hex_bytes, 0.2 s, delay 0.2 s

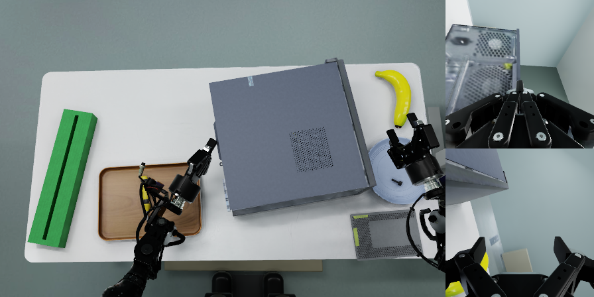R 415 1054 339, -30 10 95, 24 -95 17, 88. L -67 1096 296, 52 -10 85, -12 -99 -4, 0. Camera 1252, -3 97 25, 100 3 0

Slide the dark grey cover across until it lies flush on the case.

8008008008008008000008638297DE7E582F802FFF
